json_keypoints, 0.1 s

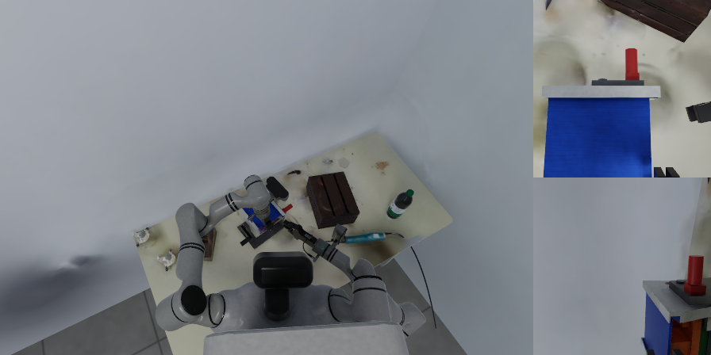R 348 -73 175, 65 76 -8, -5 -6 -100, 23. L 349 10 186, 8 -12 -99, -81 -58 0, 7. Camera -146 48 1287, 54 -4 -84, -4 -100 2
{"right": {"points": [270.1, -163.9, 184.4, 348.8, -71.5, 196.0, 346.7, -74.3, 153.4]}, "left": {"points": [338.9, 24.4, 305.2, 337.4, 2.4, 186.4, 359.7, 18.3, 186.4]}}

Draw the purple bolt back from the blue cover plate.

{"right": {"points": [267.7, -162.9, 167.7, 344.4, -70.0, 185.1, 343.6, -70.7, 144.0]}, "left": {"points": [339.9, 24.3, 298.4, 338.5, 2.5, 179.7, 360.4, 18.2, 179.6]}}
